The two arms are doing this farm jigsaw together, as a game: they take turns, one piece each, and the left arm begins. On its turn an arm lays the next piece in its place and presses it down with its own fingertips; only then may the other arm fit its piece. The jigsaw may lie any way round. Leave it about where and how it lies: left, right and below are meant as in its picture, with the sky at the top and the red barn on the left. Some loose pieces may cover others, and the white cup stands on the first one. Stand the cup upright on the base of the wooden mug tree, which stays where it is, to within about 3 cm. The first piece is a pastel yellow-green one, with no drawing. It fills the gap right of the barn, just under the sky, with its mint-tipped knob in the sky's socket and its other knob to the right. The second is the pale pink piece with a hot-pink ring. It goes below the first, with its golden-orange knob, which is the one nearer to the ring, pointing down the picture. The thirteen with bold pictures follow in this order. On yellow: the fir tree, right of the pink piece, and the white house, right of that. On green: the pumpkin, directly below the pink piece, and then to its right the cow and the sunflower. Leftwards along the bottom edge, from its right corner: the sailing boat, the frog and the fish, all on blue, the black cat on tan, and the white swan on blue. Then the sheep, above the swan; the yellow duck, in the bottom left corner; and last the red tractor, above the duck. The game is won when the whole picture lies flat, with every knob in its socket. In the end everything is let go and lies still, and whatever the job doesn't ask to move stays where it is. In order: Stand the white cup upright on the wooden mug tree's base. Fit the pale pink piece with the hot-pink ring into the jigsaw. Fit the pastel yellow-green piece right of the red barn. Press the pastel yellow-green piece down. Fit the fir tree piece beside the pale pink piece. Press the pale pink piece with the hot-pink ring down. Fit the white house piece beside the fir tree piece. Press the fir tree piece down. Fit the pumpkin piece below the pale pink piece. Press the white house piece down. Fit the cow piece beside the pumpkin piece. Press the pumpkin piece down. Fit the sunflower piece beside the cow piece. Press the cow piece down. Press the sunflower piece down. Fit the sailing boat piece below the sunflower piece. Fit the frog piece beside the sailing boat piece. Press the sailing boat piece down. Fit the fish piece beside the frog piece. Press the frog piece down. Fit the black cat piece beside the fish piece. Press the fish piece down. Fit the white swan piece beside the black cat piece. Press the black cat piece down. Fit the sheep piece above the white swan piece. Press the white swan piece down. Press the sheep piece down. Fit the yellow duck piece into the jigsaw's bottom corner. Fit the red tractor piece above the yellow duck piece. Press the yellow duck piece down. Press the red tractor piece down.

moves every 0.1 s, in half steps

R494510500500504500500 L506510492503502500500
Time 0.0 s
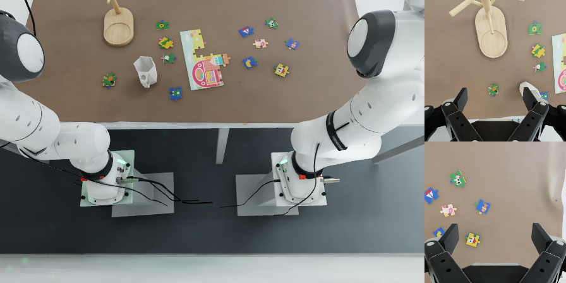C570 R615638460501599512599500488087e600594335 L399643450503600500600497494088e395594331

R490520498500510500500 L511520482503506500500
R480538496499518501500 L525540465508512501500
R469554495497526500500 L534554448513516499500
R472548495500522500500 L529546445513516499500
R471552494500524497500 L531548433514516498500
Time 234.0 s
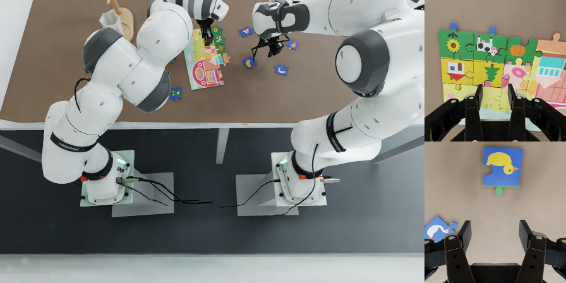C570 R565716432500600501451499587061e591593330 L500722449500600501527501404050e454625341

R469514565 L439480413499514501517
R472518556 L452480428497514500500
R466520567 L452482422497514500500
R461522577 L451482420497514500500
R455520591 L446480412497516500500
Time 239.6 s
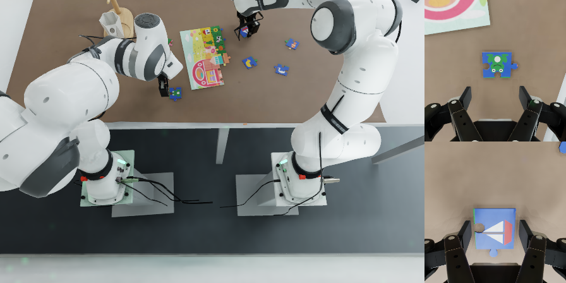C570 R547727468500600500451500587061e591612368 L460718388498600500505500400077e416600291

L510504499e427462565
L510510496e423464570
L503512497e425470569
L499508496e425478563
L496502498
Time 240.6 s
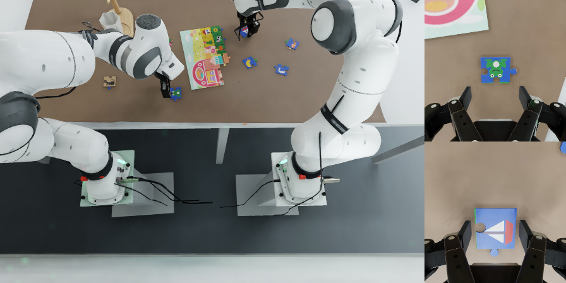C570 R547727468500600500451500587061e591612368 L462721387500600499505499400077e401594306

L496490501
L496490501
L496494498
L495496497
L496500496
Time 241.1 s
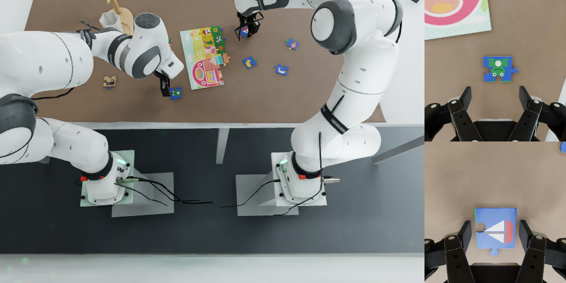C570 R547727468500600500451500587061e591612368 L462719388500600500505500400077e400594305

L495502494
L496502496
L497502497
hold
hold
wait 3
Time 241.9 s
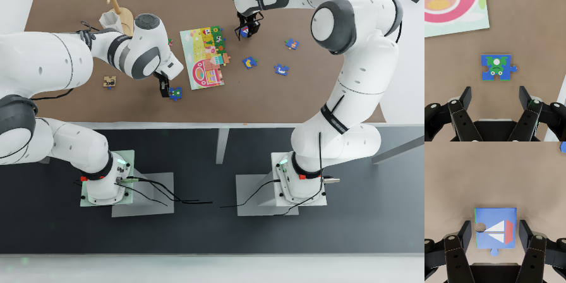C570 R547727468500600500451500587061e591612368 L461720387499600500505500400077e400594305

R500502500 L514504495
L527508492
L538524488
L546542489
R500502500500498500480 L540550494
R500502500500498500480 L533556501
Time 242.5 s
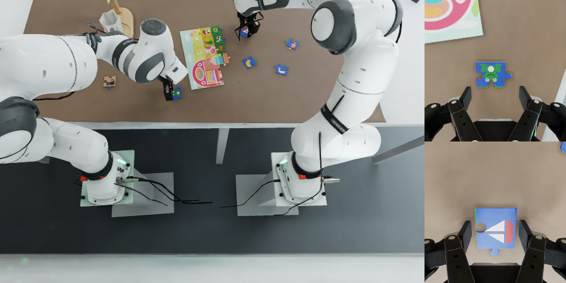C570 R547727468500600500451500587054e591612368 L464722385498600501505501400077e401594306

R500502500500498500480 L524552506
R500502500500498500492 L519542507
R500502500500498500492 L518532508
R500502500500498500492 L518526508
R500498500 L516522510
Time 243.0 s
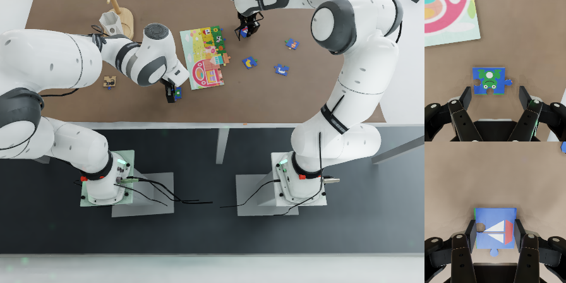C570 R547727468500600500451500587049e591612368 L466725385499600501505501400077e402593310

R500494500 L514522507
R500484500 L511518506
R500474500 L507512505
R499464501500504500490 L507506505
R496458501497508500490 L507502505
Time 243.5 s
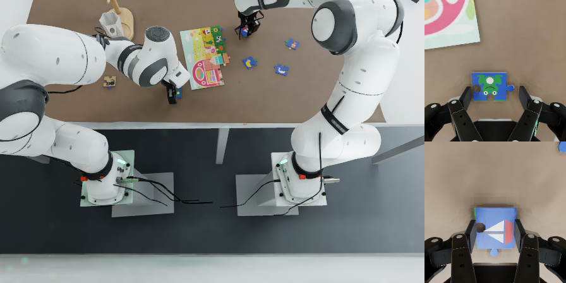C570 R547725468500600500451500587049e591611367 L466729385499600500505500400077e404593313

R490462501496518501490 L507500505
R481468503496530504490 L507500505
R473478505494540505490 L507500505
R467484508493548507490 L505500503
R461486508491552508490 L505500503
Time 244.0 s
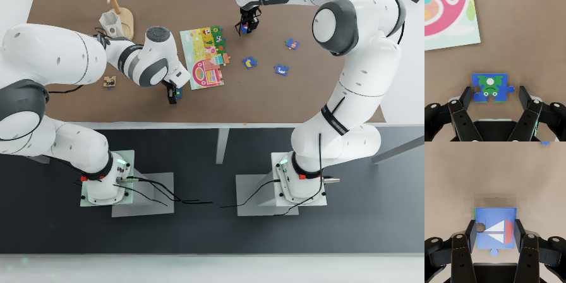C570 R547721468500600498468502595049e591610366 L467729385499600500505500400077e404593314

R460490512492554509490 L505500503
R459494514492554509490 L503500503
R459500517492554509490
R459502517491554511490
R458504519492556512490
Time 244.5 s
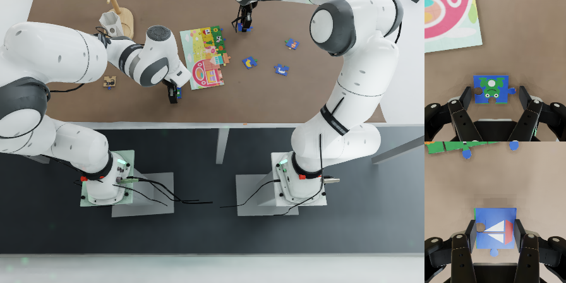C570 R543719468496600496501504600049e589611366 L467729386500600500505500400077e404593315

R458504519494556511490
R458504519494556511490
R456504520495554512490
R456504523496554511490
R456504526498554513490
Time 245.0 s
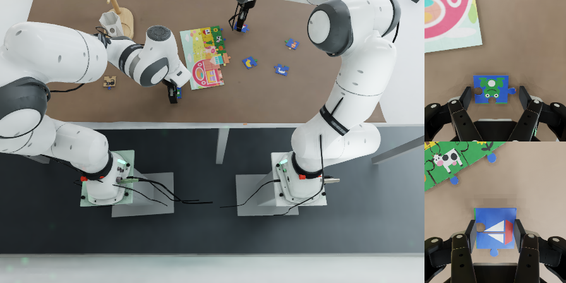C570 R539719468491599496533507594049e588611366 L467729386500600500505500400077e404593315

R456504526498554513490
R455504524499556514490
R456504523501556513490
R456506520501556513490
R458508516501554513490
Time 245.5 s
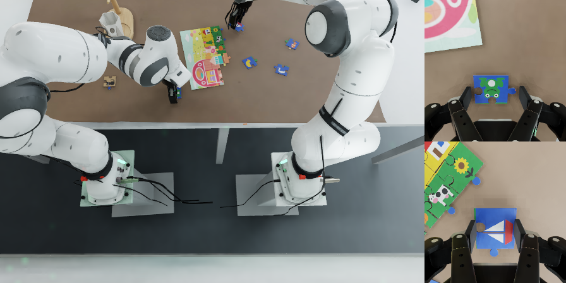C570 R534719470485599500562509578049e587611366 L467729386500600500505500400077e404593315

R461508513501554513490
R462506512502554511490
R464504511502556511490
R465500509502556511490
R467498505502554511490
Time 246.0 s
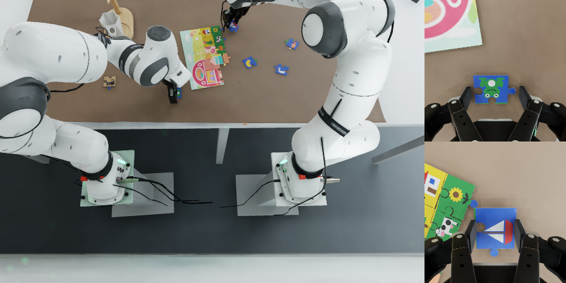C570 R529720472481598507583512554049e585611366 L467729386500600500505500400077e404593315

R470494505504552510490
R473492503502548509490
R474490501504544507490
R476490500504536507490
R479492500504532507490
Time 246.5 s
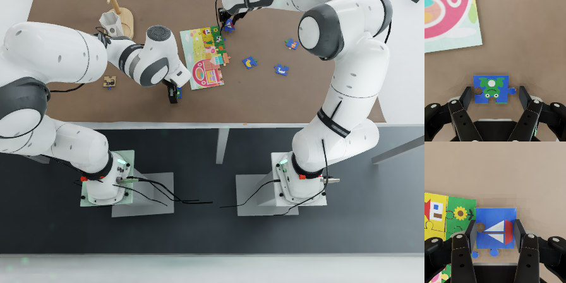C570 R526721473481597514594514531049e582611364 L467729386500600500505500400077e404593315

R484494500502524506490
R487494501502520506490
R490494501501514504490
R490492501501510504490
R489492499501508504490
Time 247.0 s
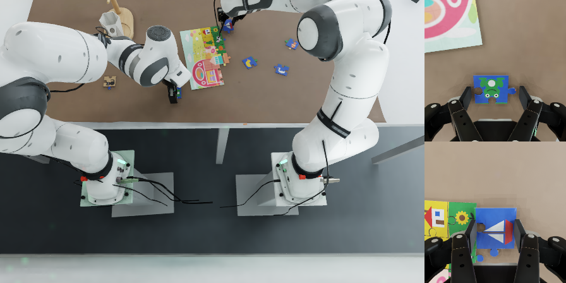C570 R525721473481597516596515523049e582610364 L467729386500600500505500400077e404593315

R489492499503506503490
R490492498
R493496498
R496498498
hold
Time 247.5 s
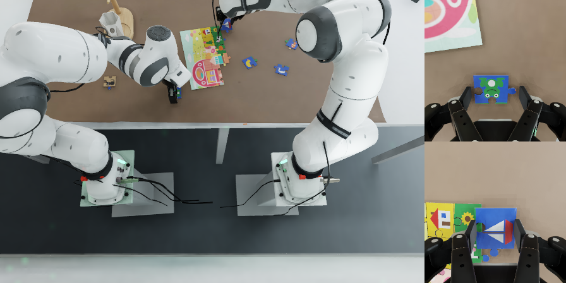C570 R524720473480596518597516521049e581610363 L467729386500600500505500400077e404593315

hold
hold
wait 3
R499504501496500498490 L499498499500500500479
R499506501493500495490 L499498499500500500479
R499512501487500488490 L499498499500500500480
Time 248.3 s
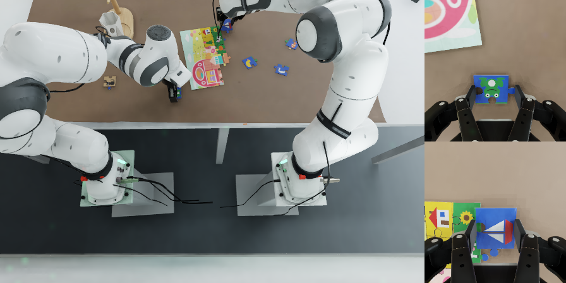C570 R524720472481597516597516520049e581610363 L467728386499600500505500400065e404593314

R500500500500500500490 L500500500500500500492
R500500500500500500490 L500500500500500500492
R501502501 L500500500500500500492
R503504497
R504502504
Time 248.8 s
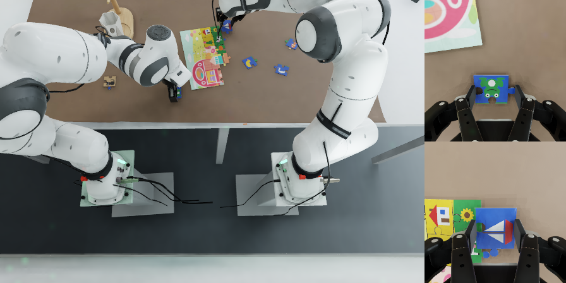C570 R524720472481597516597516520049e580610363 L467728386500600500505500400065e404593314

R505504512499498496490
R505508512494498490490
R504514510488498484490
R502520514483498478490
R497524521482498473490
R497528527483498475490
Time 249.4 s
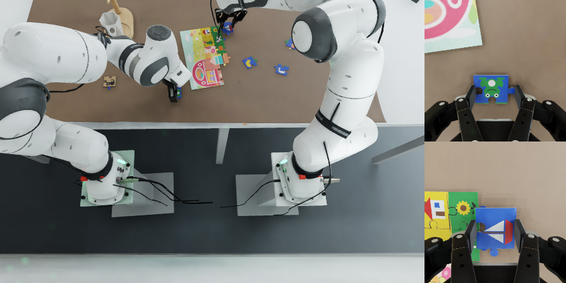C570 R525721470489599507598510519049e578612364 L467728386500600500505500400065e404593314

R497530530484500476490
R500526530488500481490
R504522529493500483490
R505516527495500486490
R507512523498500489490
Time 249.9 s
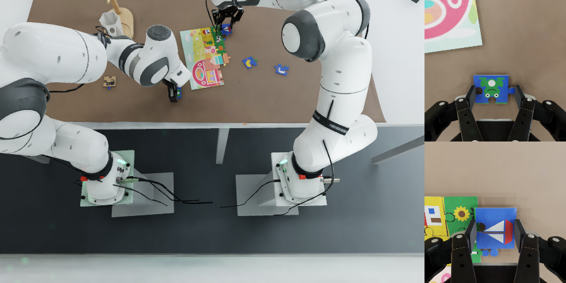C570 R524724471496600500598504519049e575617369 L467728386500600500505500400065e404593314

R509510522499498490490
R509510519501498492490
R510510518501498492490
R510512518501498492490
R509512516501498492490
R507512517501498492490
R507512517501498492490
R507512517501498492490
R507512517501498492490
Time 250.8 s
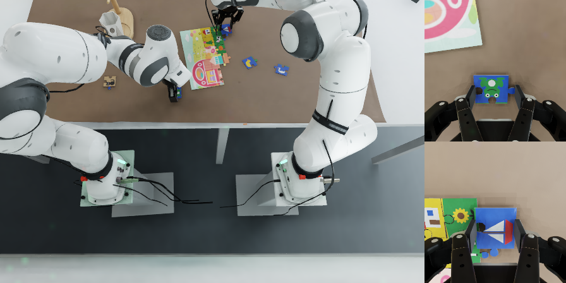C570 R524725471497600499598503519049e574618370 L467728386500600500505500400065e404593314

R509512519501498492490
R506512516500500494490
R503510513
R501506507
R500502503
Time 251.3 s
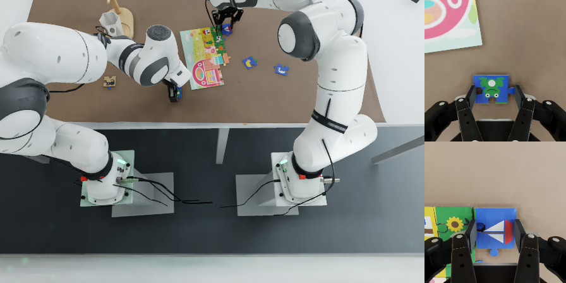C570 R524727473499600499598501519049e574621372 L467728386500600500505500400065e404593314

R501500501
hold
hold
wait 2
R501500499500500500514
R501500499500500500509
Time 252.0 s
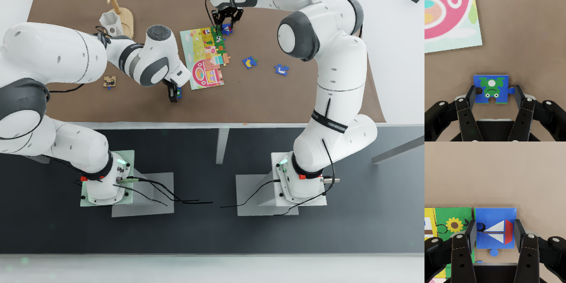C570 R524727473500600500598500519052e574621372 L467728386500600500505500400065e404593314

R500500497500500500509
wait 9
L500496500
L500492500
R501488499 L500482500
R501478499 L500472500
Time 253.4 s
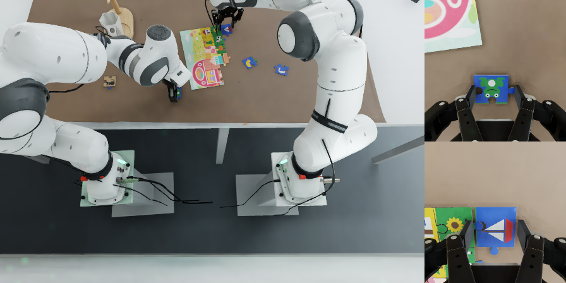C570 R524727473500600500598500519057e574621372 L467728386499600500505500400065e404593314

R501476499 L500462500
R503474497 L503456500
R501478499500500500466 L506462500
R501486499500500500466 L507472499
R501494499500500500467 L509484498
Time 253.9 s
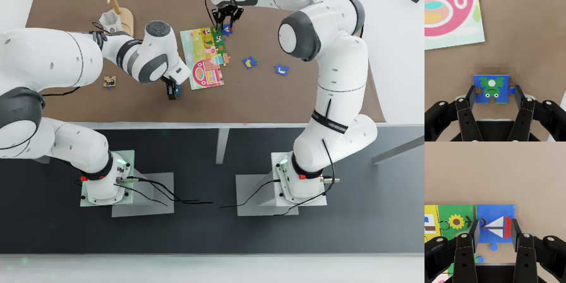C570 R525725473500600500598500519041e574620371 L466724386498600501505501400065e403593310

R500498497500500500482 L509490498
R500502497 L509492498
R501506499 L509492498
R501508499 L506494498
R500510500 L504496499
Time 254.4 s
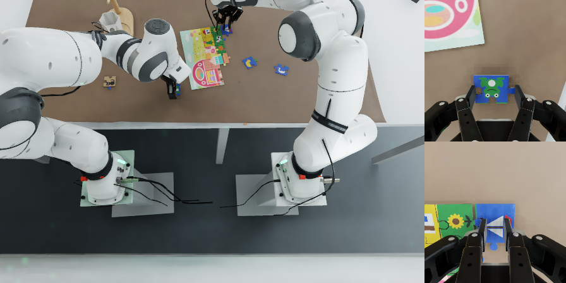C570 R525725473500600499598500519023e574620371 L467722386499600500505500400065e402593309

R499512501
R500514503
R498514504
R497516505
R498514504
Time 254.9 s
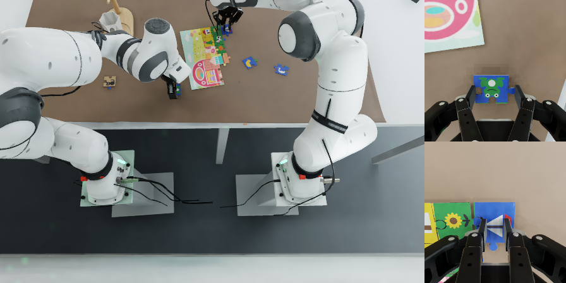C570 R525726472500600498598500519023e574620371 L468722386500600500505500400065e402593309

R498514504
R499514501
R501516499
R502516496
R503518495
R503518495
R503518495
R503516495
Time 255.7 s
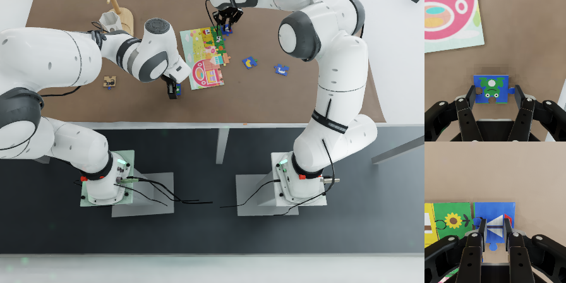C570 R525726472500600499598500519023e574620371 L468722386500600500505500400065e402593309

R503516495
R503516495
R503516495
R503516495
R503516495
R503516495
R503516495
R503516495
R503516495
R503516495
R500502500 L505494506
R498488504 L513486512503498497490
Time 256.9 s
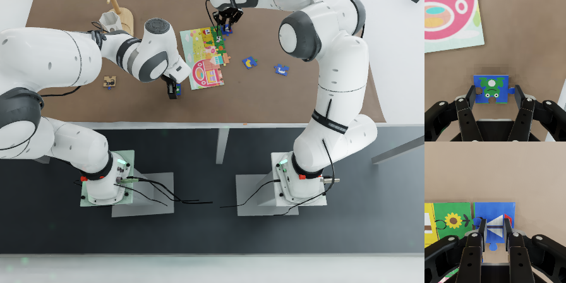C570 R525726472500600500598500519023e574619371 L468722386500600500505500400065e402593309

R497474505 L535484533506498495490
R497460508 L558482553508496491490
R498460507 L551488549506496492490
R510462502500504500500 L563500559508494491490
R521466497500506500500 L572512567508492491490
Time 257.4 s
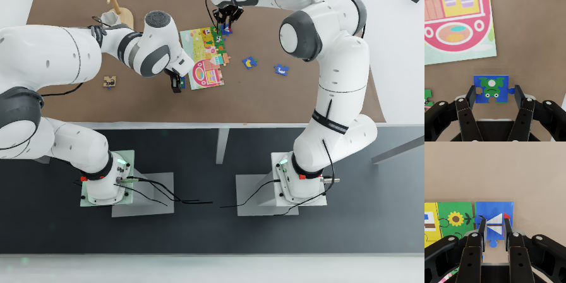C570 R525724473500600500598500518023e574619370 L473717391504600505506505400065e403593311

R532470493500508500500 L586518576509492489490
R551476485499514501517 L594524582508492488490
R565478477499518501517 L598526587508492488490
R577480472499520501516 L601526587507492486490
R557480477500514503500 L581526567504494489490
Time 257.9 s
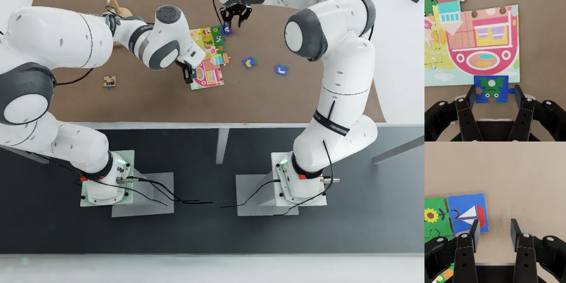C570 R535722471502600500600498510040e577615368 L485716403510599513510512401065e407594322

R560480474500518506500 L582524566504494489490
R566482471501520507500 L583522570505494488490
R579484468501524507500 L593520578509494486490
R560484474501520507500 L580522563505496488490
R563482471501522507517 L580524563504494486490
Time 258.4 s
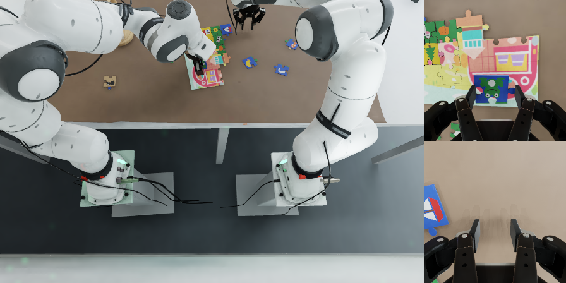C570 R549722468504600499600496498040e582610363 L496716413514597518513516402065e409596334

R563482471502524509517 L582526566505494485490
R573482468501526510516 L587524575508494485490
R554484474501520510500 L573526558505494488490
R558482472501520510500 L573528553504496489490
R561482473502522509500 L572530551504496489490
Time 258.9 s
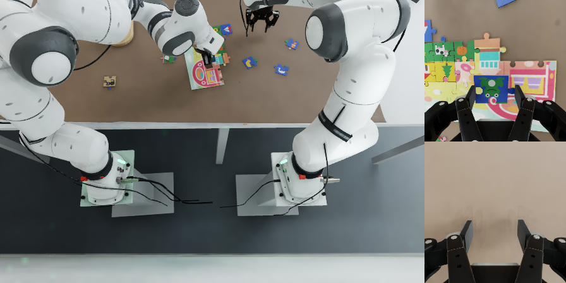C570 R563721464504600499599496485057e586606359 L505716422518596523516520403065e412599343

R571484472502526509500 L576528556505496488490
R552484478502520509500 L564528545504496489490
R557482477502520509517 L560530543504496489490
R560482477502522509517 L557530540504496489490
R571482475504526507517 L557530543505496490490
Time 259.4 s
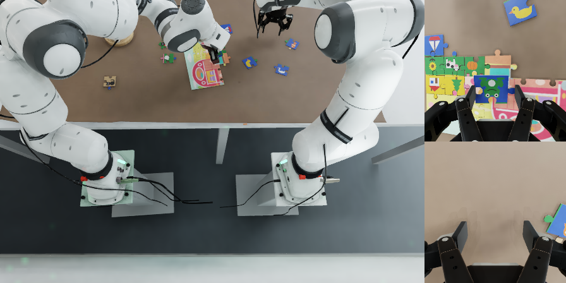C570 R576721460504600498596496472072e590603355 L512716428521594526518523404065e415602349

R551482479504520507500 L549530534503496492490
R555482478505522509500 L545532530502496493490
R558482478504524510500 L542532527501498492490
R564482478504524510500 L541532525501498492490
R568482477504524507500 L535532522502498493490
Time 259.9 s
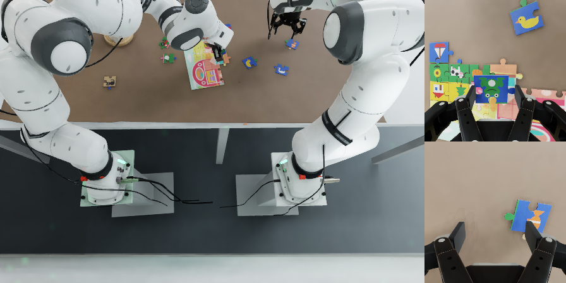C570 R590721455503600498591496459074e593600351 L515716431523593528519524405065e416604351

R561482481504522507500 L530532519500498494490
R549482483504520507500 L529532515
R529482490505514509500 L528530513
R520484493505512509500 L525530513
R517484495505512509500 L525530513
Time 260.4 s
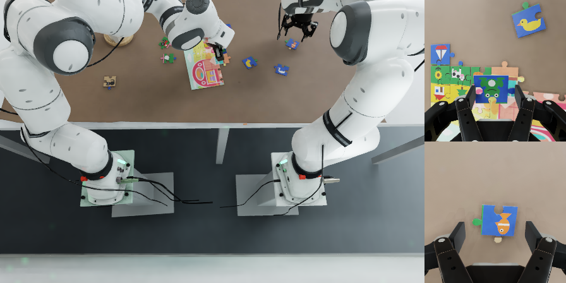C570 R600721452503600498587496451074e596599349 L516717432523593529520524405065e417605353

R517484495505510506500 L522530510
R516482497505510506500 L517526507
R513482497505508506500 L510518505
R511482498505508506500 L503508503
R511482498505508506500
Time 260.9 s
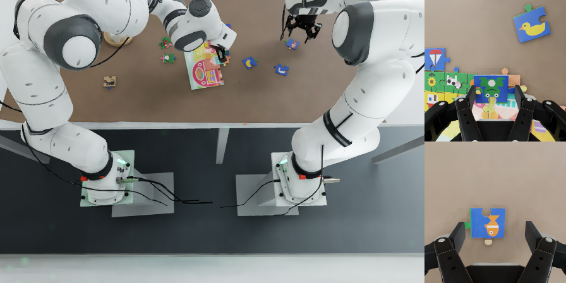C570 R604721451503600498585497447074e597598348 L519721434525593528521523405065e419608357

R513482499505508506500 L496492498
R508482501504506507500 L495490497
R503482503504504507500 L493492495
R498484504504504507500 L493494495
R494484502504502507500 L493494495
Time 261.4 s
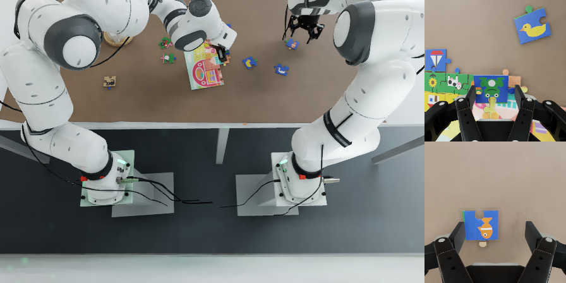C570 R606721450503600498584497445074e597598347 L520721434525593528521523405065e419608357

R493484504504502507500 L493494495
R493484504504502507500 L493494495
R496484504505502506500 L493496495
R497488503 L492498494
R497494500 L492500494
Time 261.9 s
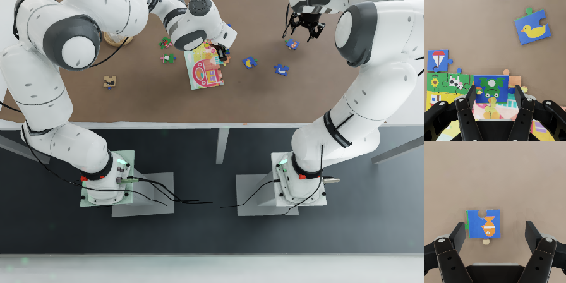C570 R606719451500600500582500443074e597598346 L520720434525592528521523405065e419608356

L492502494
R497502500 L495502497
R499504501 L496502498
hold
hold
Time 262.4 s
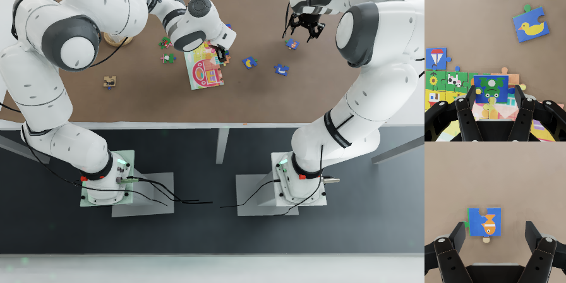C570 R605719451500600500583501444074e598597345 L519720433525593528521523405065e418607356

hold
R487508501 L502500511497500503490
R474514501 L506502522494500505490
R463528501 L516502542487502512490
R460542500 L529504560481504514490
R470548502 L546512579473506518490
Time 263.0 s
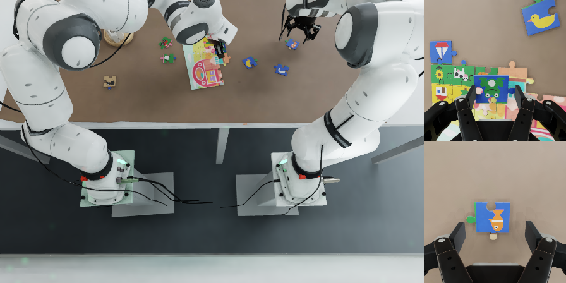C570 R601721450499600501584502446074e597598346 L516718437516596525520522404065e419609358

R483548505497506497500 L562524589466506519490
R490538506497506497500 L565534573470506511490
R494526508497506497500 L569542569470506508490
R495518510 L566546562471506507490
R494512511 L556540552476506506490
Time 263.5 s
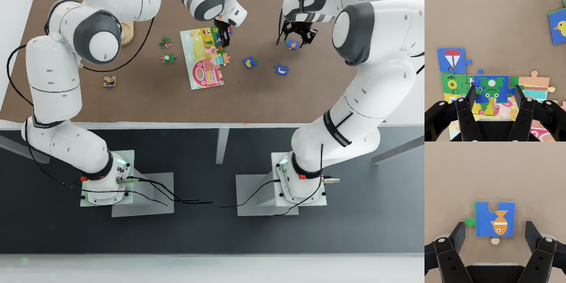C570 R600726449499600500584501446074e597598348 L520719449503599511518511402065e427622369

R494510511 L554536549479506503490
R494510511 L550536541480506502490
R494512511 L543534537482506500490
R495510510 L539532527486506499490
R499510511 L537536521487506498490
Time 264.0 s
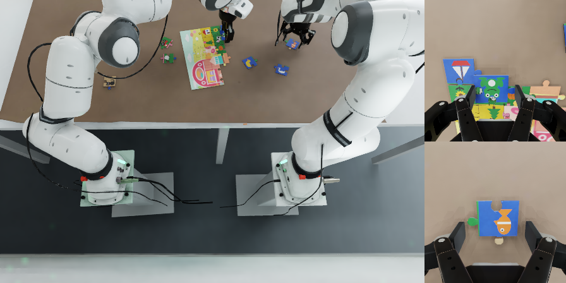C570 R598727449499600500583501444074e596599348 L523721455498600504517505401065e434634375

R504506510 L532540515489506496490
R507502507 L528540510490506495490
R507500505 L524536509492504494490
R504500502 L521532506492504494490
L518528503493504495490
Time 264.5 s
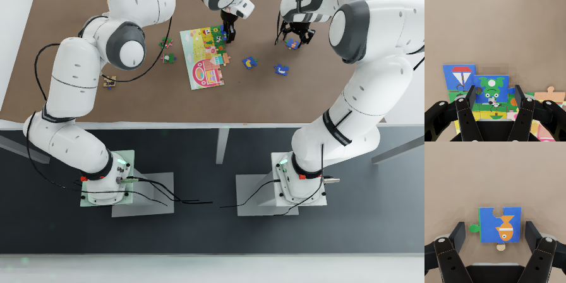C570 R599728451500600500582500443074e596600350 L525724457497600503517503401065e437639376

R500502497 L518526503493504495490
R499502496 L518526500493506495490
R502504496 L518526500493506495490
R502504496 L518528500493506495490
R502504496 L517528501493504495490
R502502496 L517526504493504495490
L514518507496502496490
